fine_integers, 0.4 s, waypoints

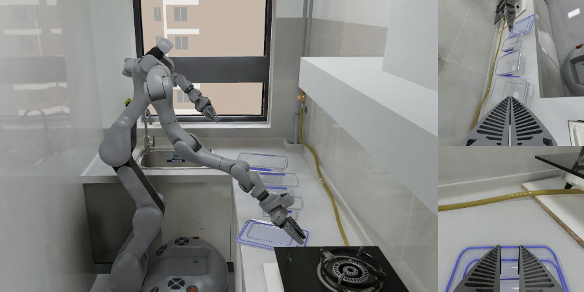R 642 -447 25, 66 -28 -70, -39 -92 0, 35. L 281 341 330, 62 -49 -61, -73 -7 -69, 0. Base. Camera 259 -1877 978, 2 94 -34, 100 -2 0
64170,-44707,2459,27035,-5532,11459,3522,28112,34084,33001,-17572,20216,-12901,0,0,0,0

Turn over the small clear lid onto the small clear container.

62792,-44492,2535,26950,-5480,11513,3610,28152,34051,33084,-17505,20211,-12949,0,-35,-3,-1
